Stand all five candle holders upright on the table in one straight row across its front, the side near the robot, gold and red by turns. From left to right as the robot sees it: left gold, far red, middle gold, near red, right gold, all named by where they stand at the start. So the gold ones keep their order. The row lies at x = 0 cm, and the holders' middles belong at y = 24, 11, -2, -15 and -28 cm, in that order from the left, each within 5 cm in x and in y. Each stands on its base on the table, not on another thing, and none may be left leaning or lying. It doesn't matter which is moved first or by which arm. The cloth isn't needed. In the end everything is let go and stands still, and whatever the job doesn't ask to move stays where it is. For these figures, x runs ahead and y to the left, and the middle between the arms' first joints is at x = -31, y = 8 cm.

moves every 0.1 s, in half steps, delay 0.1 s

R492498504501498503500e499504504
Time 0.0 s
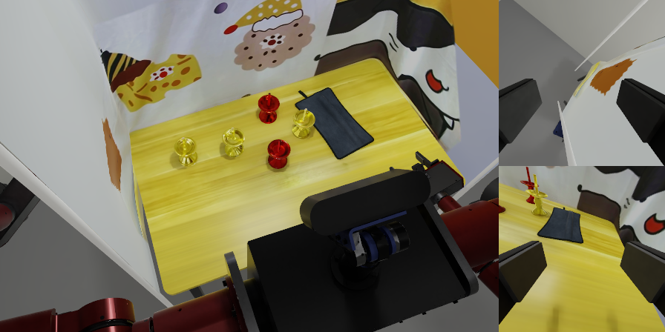C562 R612768395467537587586473544077e657735270 L387692334481581555560465572078e367668248

R473490512506494508500e499516515
R444480523510490514500e499530529
R416470531514484520500e497542547
R394458534517476525500e494552561
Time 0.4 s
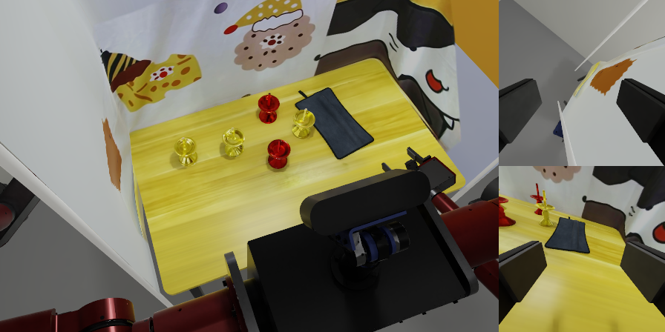C562 R603765398459529587585478547077e657739274 L387692334481581555560465572078e367668248

R380452531516470529500e493556576
R365444526518464529500e490558592
R357442517518458527500e486556605
R354446508515454524500e483550614
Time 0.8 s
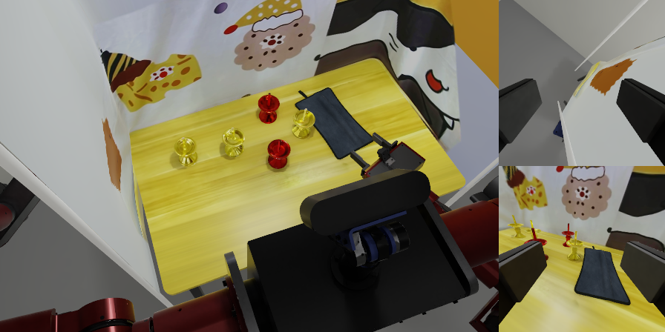C562 R575754403434507575574490566077e655750292 L387692334481581555560465572078e367668248

R359454499511450516500e481540625
R368464489508448509500e481530631
R384480488504450501500e480516635
R400494490502450494500e480502635
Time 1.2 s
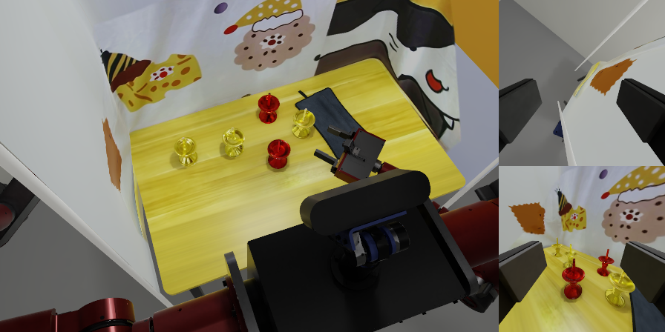C562 R544746401410495544544493589077e651758318 L387692334481581555560465572078e367668248

R420508498499456485500e479490630
R442520510495464477500e482478623
R461526521494470475500e483470613
R477528530494476473500e485464601
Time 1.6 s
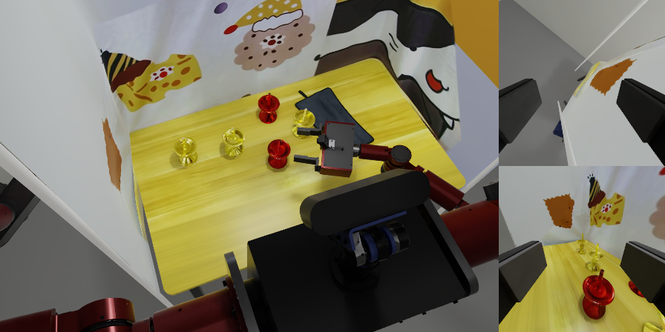C562 R528750400401508513512494599077e647756344 L387692334481581555560465572078e367668248

R492526537494484473500e488462587
R503522541494490473500e491462571
R508516539495494477500e493466557
R508510532497498484500e495474539
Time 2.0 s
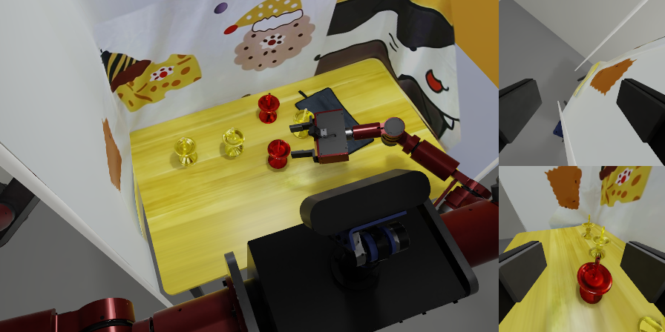C562 R527756406404528500499499600077e644749361 L387692334481581555560465572078e367668248

R506504519499500491500e497486522
R502500507e499494508
hold
hold
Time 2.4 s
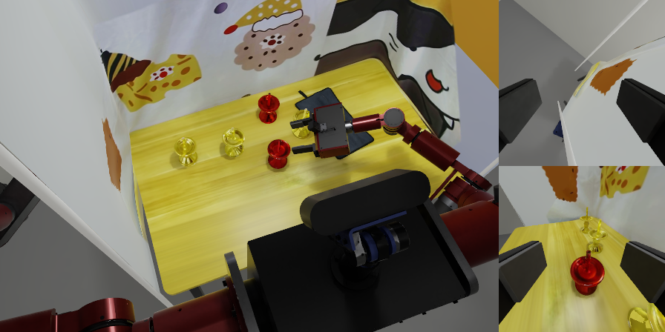C562 R528757409406534499499500600077e644746366 L387692334481581555560465572078e367668248

hold
hold
R493510502500500500477
R486518504500500500477
R482520502500500500492
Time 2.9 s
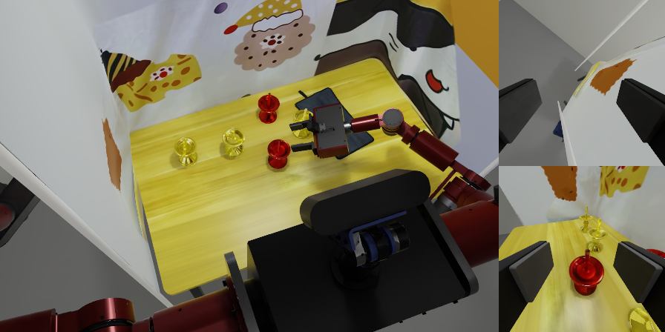C562 R527758410406534499499500600060e643746366 L387692334481581555560465572078e367668248

R480522502
R480522502
R482520502
R487512500
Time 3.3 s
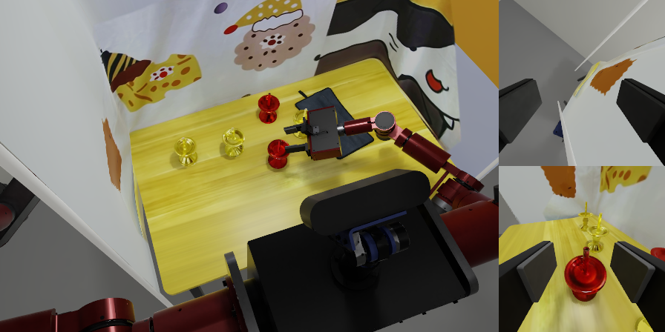C562 R523763411406534499499500600056e639747365 L387692334481581555560465572078e367668248

R487512500500500500475
R484518503500500500475
R482520502500498500491
R485518501
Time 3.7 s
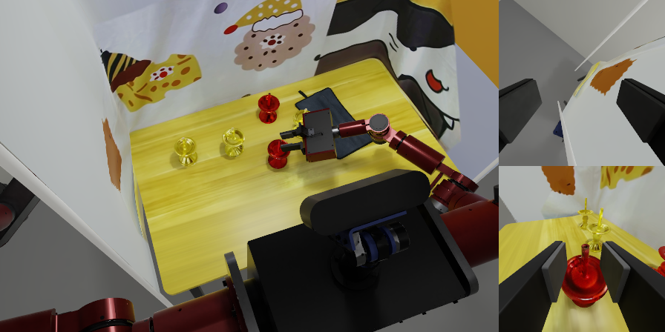C562 R520767411406534499499500600033e635747365 L387692334481581555560465572078e367668248

R487514502
R487512502
R489512502
R489510501
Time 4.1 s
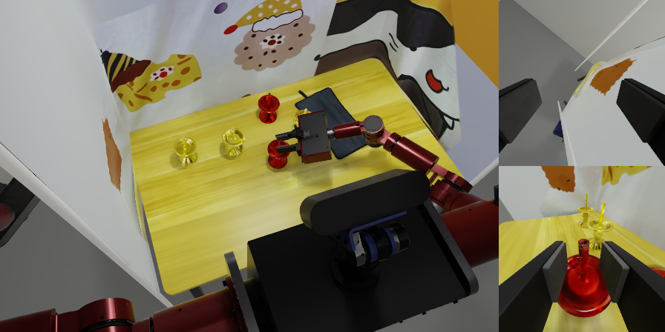C562 R518770412406534498498500600033e632748365 L387692334481581555560465572078e367668248

R494506500
R498502499500500500467
R498500499500500500467
R498500499500500500484
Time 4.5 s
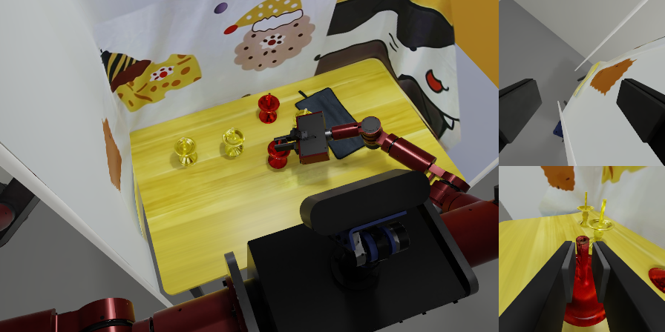C562 R517771412406534498498500600011e630748365 L387692334481581555560465572078e367668248

R500500500500500500493
R500500500500500500493
R500500500500500500493
R500488500
R500476500
R499472502
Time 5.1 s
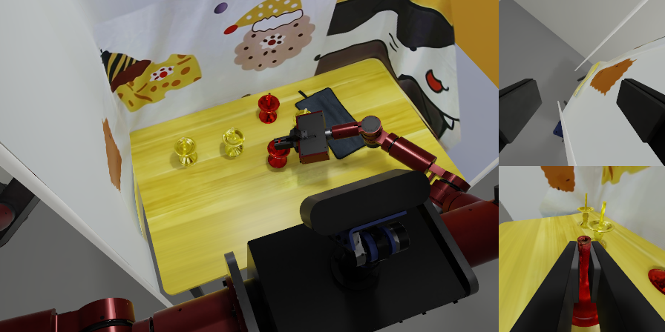C562 R516770412406534498498501600007e631747365 L387692334481581555560465572078e367668248

R499472502
R500478500
R502490501
hold
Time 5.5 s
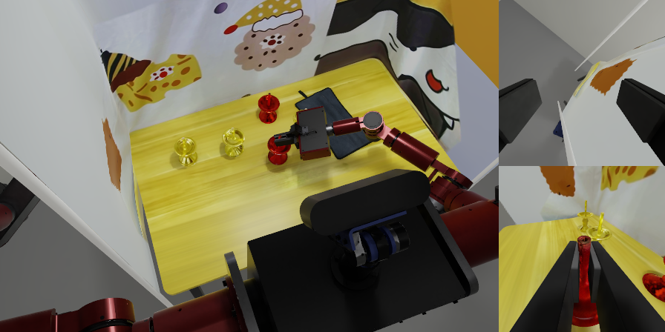C562 R516765412406534498498501600007e632746367 L387692334481581555560465572078e367668248

hold
hold
R510500491e509506492
R536500463496496505494e529520470
R572500436493490508494e553536442
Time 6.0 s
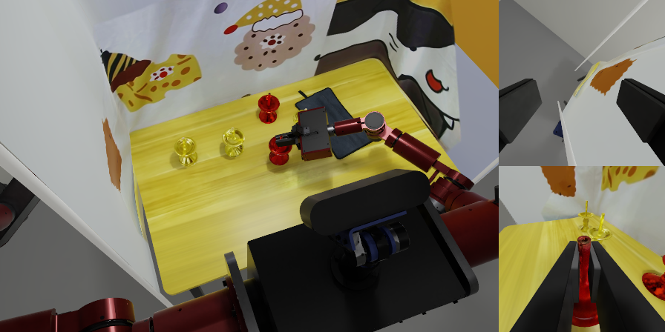C562 R518764410406533497498501600007e635747364 L387692334481581555560465572078e367668248

R607500422494490506494e570540418
R631500420499494504494e582536401
R641504421502496501494e586524396
R634508429504496495494e578512402
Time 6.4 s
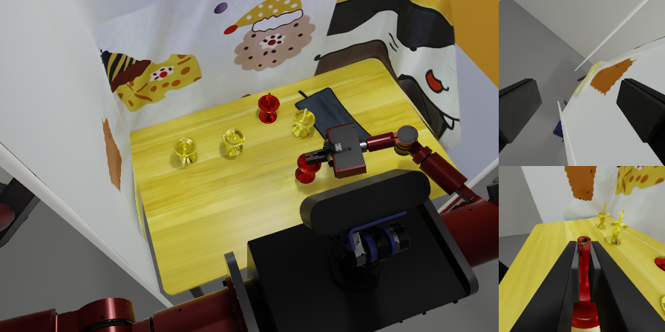C562 R542763393405529490490503599007e649754348 L387692334481581555560465572078e367668248

R608510443505498491494e560502423
R567506465503500492494e538498450
R526504486e515498480
R505502497
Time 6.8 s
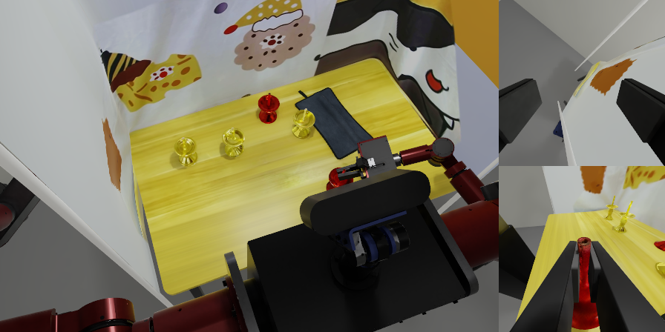C562 R561764382407534489488501599007e660755334 L387692334481581555560465572078e367668248

hold
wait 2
R500512500502500501507
R500524500
R500526500
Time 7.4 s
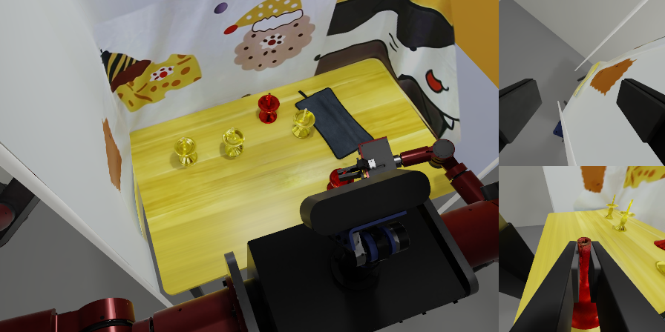C562 R561766382407534489488500599007e660755333 L387692334481581555560465572078e367668248

R500520500
R500514500
R500510500
R500508500
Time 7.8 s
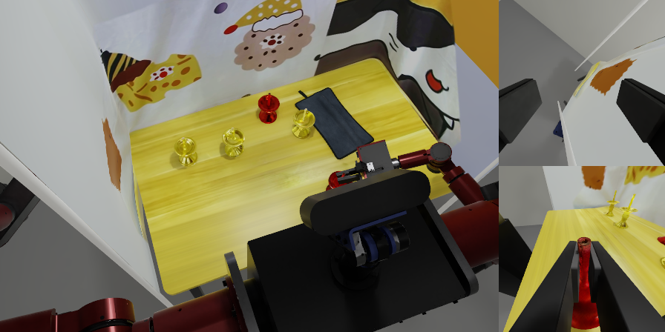C562 R561770382407534489488500599007e659756332 L387692334481581555560465572078e367668248

R500504500500500500520
R500502500500500500520
R500500500500500500507
hold
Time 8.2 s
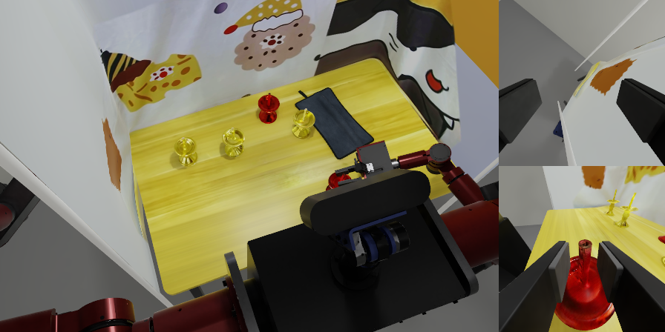C562 R561771382407534489488500599027e659756332 L387692334481581555560465572078e367668248

hold
hold
R502488501500500500540
R506476502500500500540
R508474503500500500534
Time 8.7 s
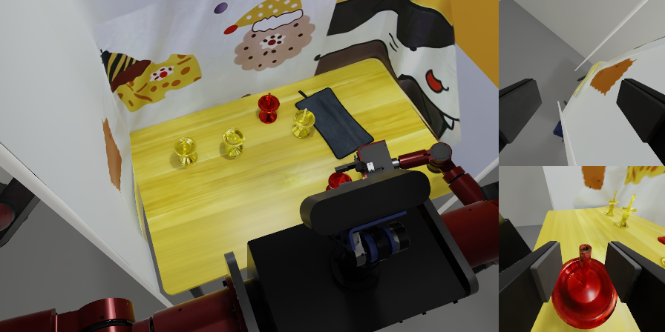C562 R562769382407534489488500599054e659756332 L387692334481581555560465572078e367668248

R506474502500500500514
R504480501
R506480502
R506474500
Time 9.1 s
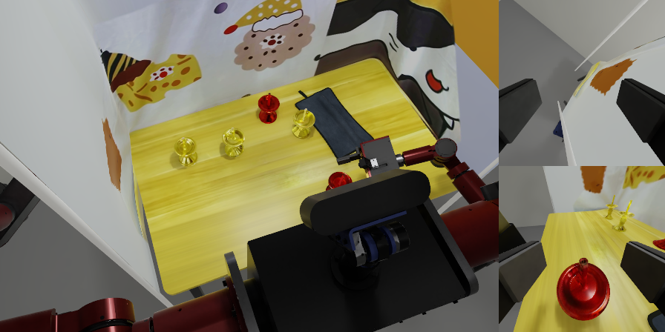C562 R563764382407534489488500599078e661755333 L387692334481581555560465572078e367668248

R506472500
R506474502
R506480502
R504492501
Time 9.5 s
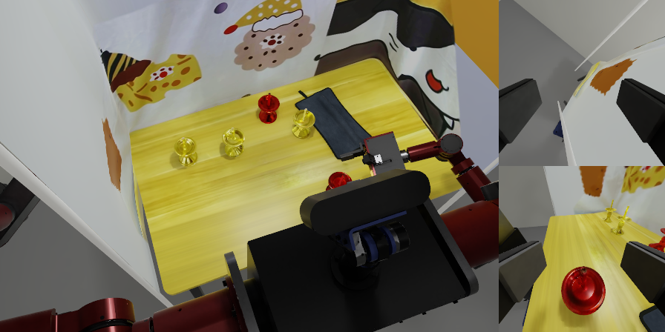C562 R564759382407534489488500599078e662754335 L387692334481581555560465572078e367668248

hold
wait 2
R489502509498502499500e492502506
R454512531492506499500e468506527
R410522554486510497500e437508555
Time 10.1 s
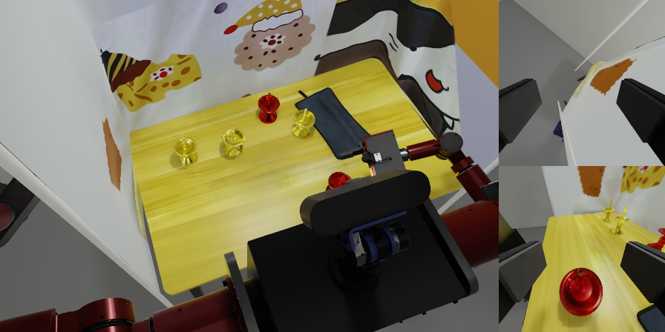C562 R562759385407534490490502599078e660754338 L387692334481581555560465572078e367668248

R373524569483512494500e412502580
R344520576486514491500e392490596
R325510576492514487500e376472604
R321498573498514482500e370450604
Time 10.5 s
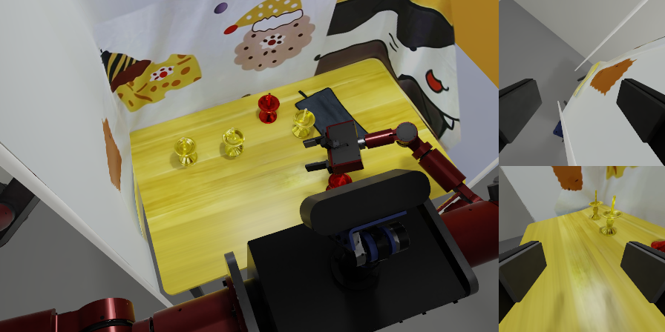C562 R533765400408540496502514599078e641753354 L387692334481581555560465572078e367668248

R335484569506514483500e374432593
R356470563514512484500e386424575
R383464558517512487500e402424558
R416462543518510491500e429438535
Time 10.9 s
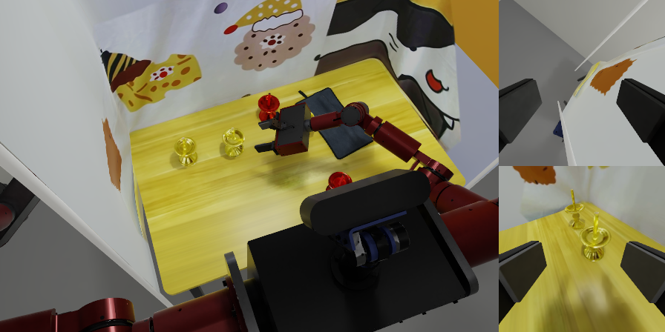C562 R501763416415551509515508598078e617740372 L387692334481581555560465572078e367668248

R454476525513506494500e460462518
R480488508e485484508
R496498501
hold
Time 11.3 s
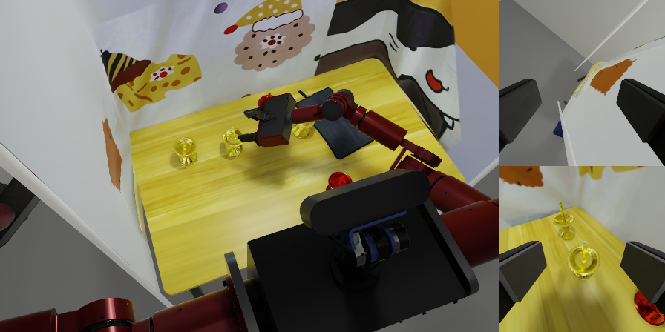C562 R492759421417553516520500598078e608732376 L387692334481581555560465572078e367668248

hold
hold
R493508502499500502477
R484518503499500502477
R482522502500500500491
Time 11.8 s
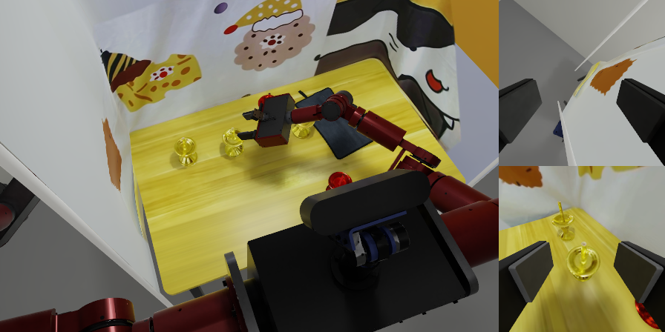C562 R491760421417553517520500598060e607732376 L387692334481581555560465572078e367668248

R482520502
R480520504
R482518502
R482518502498500499476
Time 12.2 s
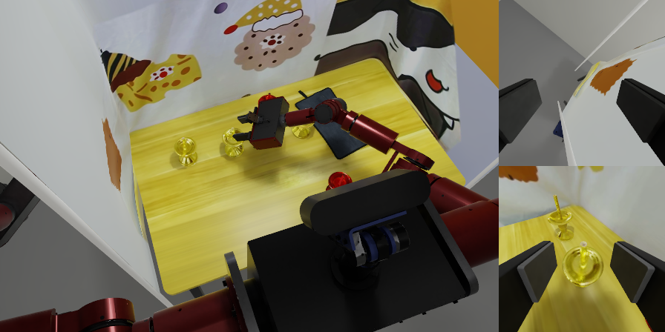C562 R487765422417553517520500598056e602732374 L387692334481581555560465572078e367668248

R482518502500500500476
R482516502500500500491
R485516501
R485512501
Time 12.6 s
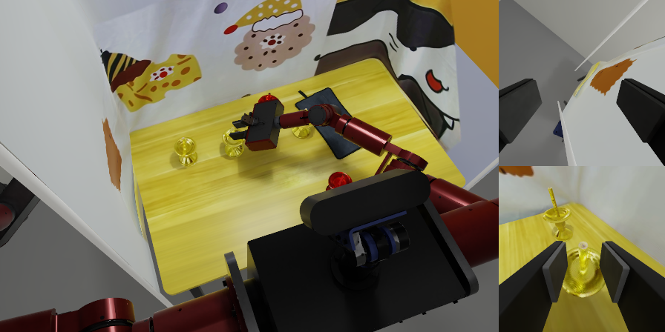C562 R483769423417553517520501598033e597730372 L387692334481581555560465572078e367668248

R487512502
R487512500
R489510501
R494504500500500500468
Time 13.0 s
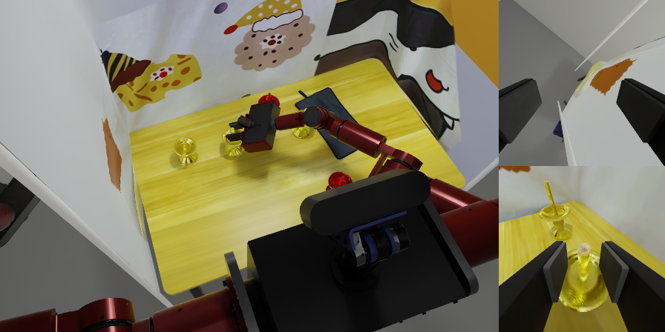C562 R481771424417553517520501598032e593729371 L387692334481581555560465572078e367668248

R498500499500500500468
R500500500500500500485
R500500500500500500493
R500500500500500500493
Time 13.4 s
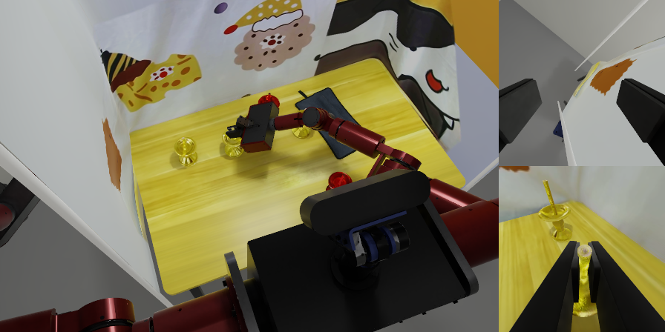C562 R480772424417553517520501598007e592728371 L387692334481581555560465572078e367668248

R500500500500500500493
R500488500
R500476500
R501472503
R501472503
R499478502
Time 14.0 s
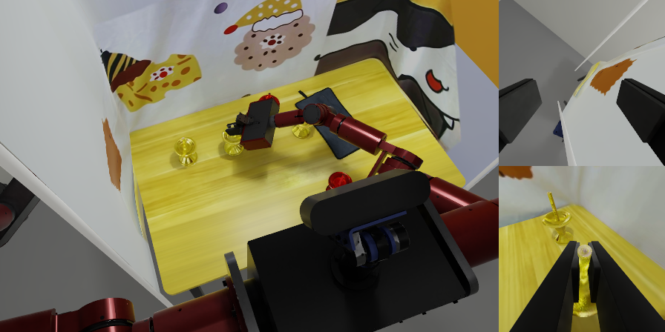C562 R480767423417553516520501598007e593727372 L387692334481581555560465572078e367668248

R499490502
hold
hold
hold
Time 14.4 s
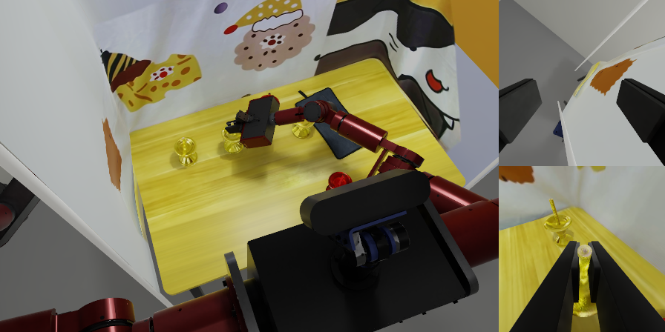C562 R480765424417553517520501598007e594727373 L387692334481581555560465572078e367668248

R504500495499498502493e506506500
R510500484499494502493e515516499
R520504473497490503493e527526496
R532502460494488504493e542536495
R547504448494484504493e553544493
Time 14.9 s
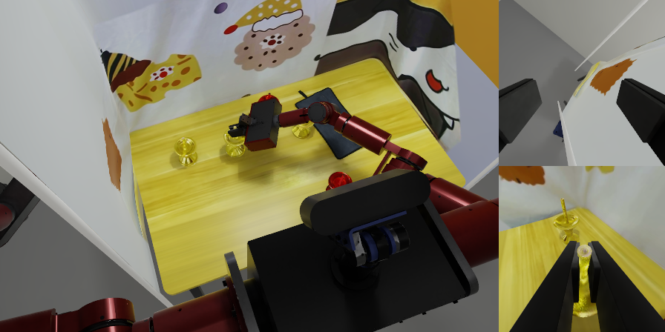C562 R483765419415551511514503599007e599731372 L387692334481581555560465572078e367668248

R558504439496480505493e563548488
R572504431497478503493e570550481
R582504424499478502493e576550475
R591504419502478501493e582548471
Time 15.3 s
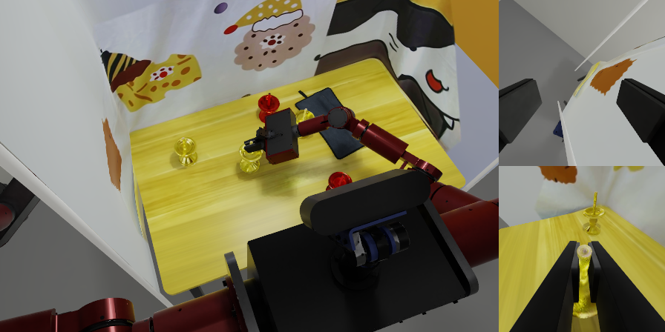C562 R496764404413549495497506600007e612741369 L387692334481581555560465572078e367668248

R596506414503476499493e581542466
R596506414503478499493e580536464
R593504417505480497493e575528464
R585504423506480496493e567522465
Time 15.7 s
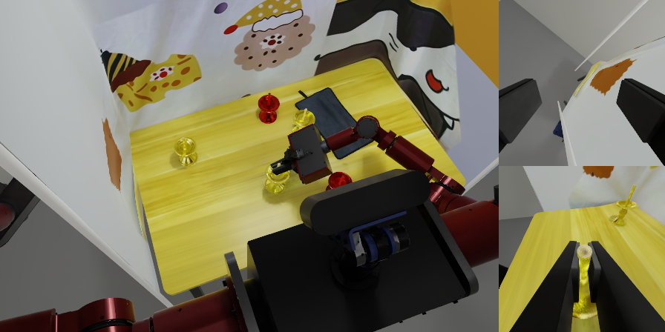C562 R517764384416550480479503598007e629749363 L387692334481581555560465572078e367668248

R572504436506484496493e554514472
R554502453505488497493e542510476
R530502472503494499493e523506487
R510502491e508502494
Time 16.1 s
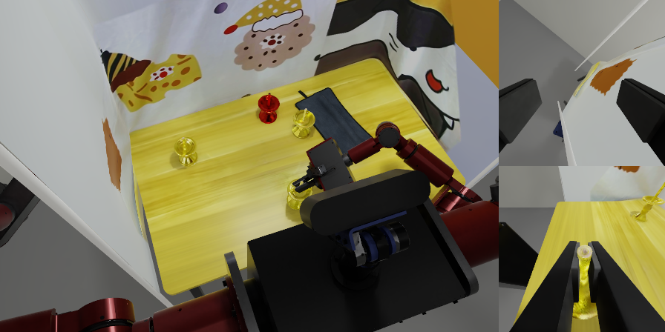C562 R530765372420553473468500595007e639752357 L387692334481581555560465572078e367668248

hold
hold
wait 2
R502512501500500500507
R502524501
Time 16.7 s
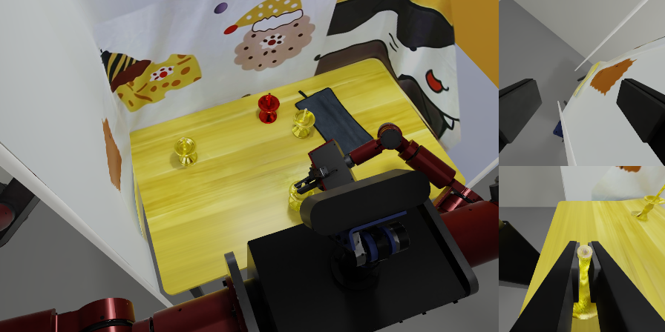C562 R531765371420553473468500595007e640752356 L387692334481581555560465572078e367668248

R502526501
R500520500
R500514500
R501510498
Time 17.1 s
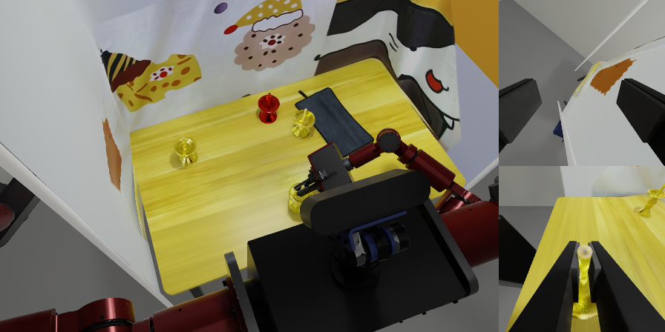C562 R531770371420553473468500595007e640753354 L387692334481581555560465572078e367668248

R500508500
R500504500500498500520
R498502499500498500520
R498500499500500500507
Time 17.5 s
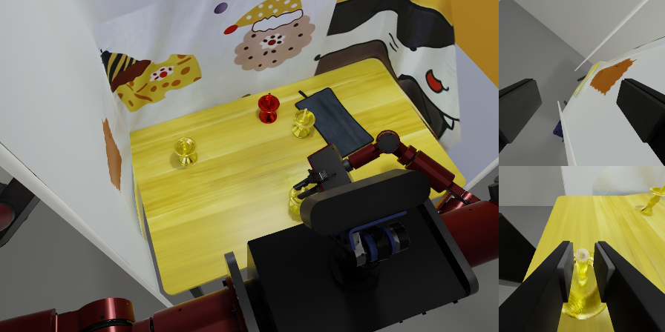C562 R531771371420553472468500595024e640753354 L387692334481581555560465572078e367668248

hold
hold
hold
R504490501500500500540
R506478502500500500540
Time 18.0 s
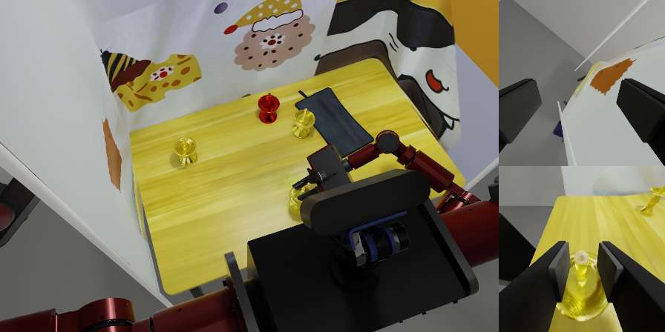C562 R531771371420553472468501595036e640753354 L387692334481581555560465572078e367668248

R505472504500500500534
R505472504500500500514
R505478504
R505478504
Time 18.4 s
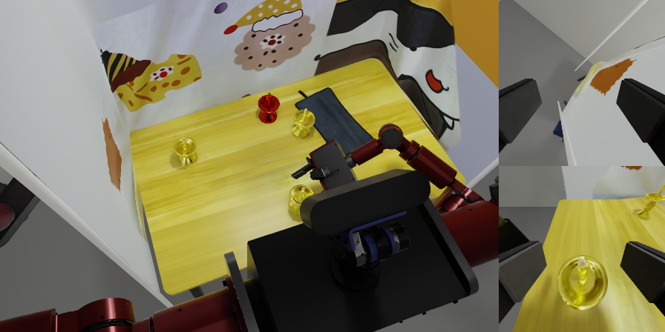C562 R532766371420553472468501595078e641752356 L387692334481581555560465572078e367668248

R505474504
R505472504
R506472502
R504480501
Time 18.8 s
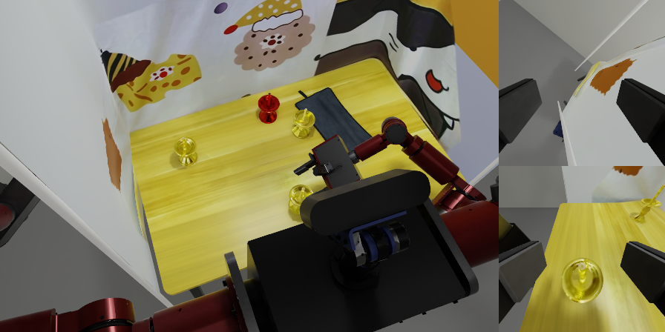C562 R534760372420553472468501595078e641751359 L387692334481581555560465572078e367668248

R501490503
hold
hold
hold
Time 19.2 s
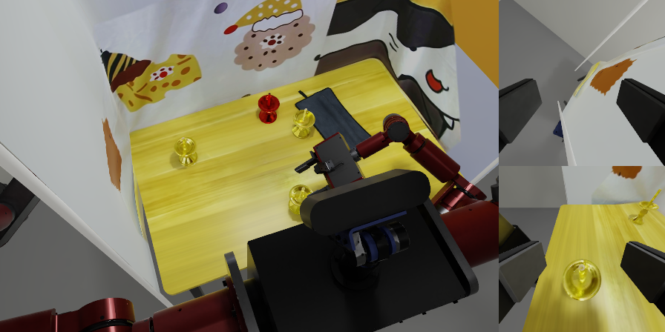C562 R534758372420553472468501595078e640750360 L387692334481581555560465572078e367668248

hold
R494500525502508501500e495500503
R474502588503526499500e477496511
R458500661503546499500e455490527
R454494712504560501500e438482534
R459490727503566503500e428476539
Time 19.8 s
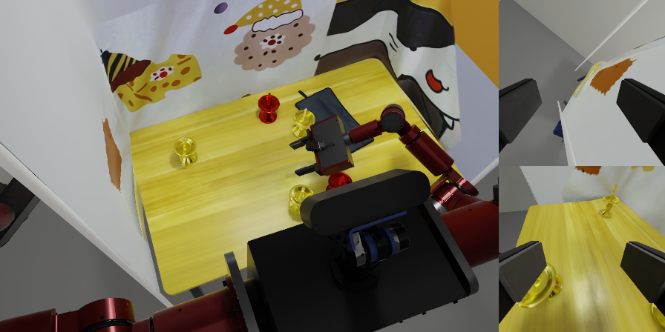C562 R528759399416554496494499600078e634749363 L387692334481581555560465572078e367668248

R468490715499564504500e421470539
R475492681497554503500e423464535
R475494637497542503500e431464529
R476498591497530501500e447470520
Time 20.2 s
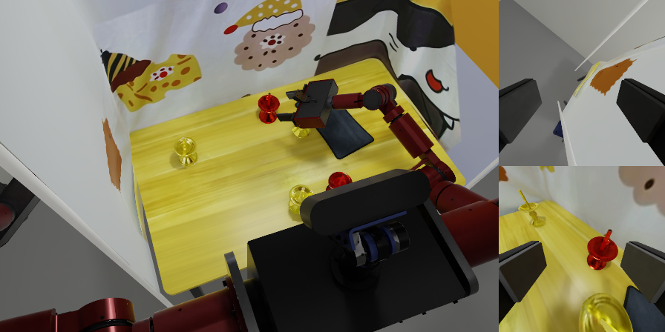C562 R522759443422553534539499592078e619743371 L387692334481581555560465572078e367668248

R482498547499516502500e466480512
R491496514e488492504
hold
hold
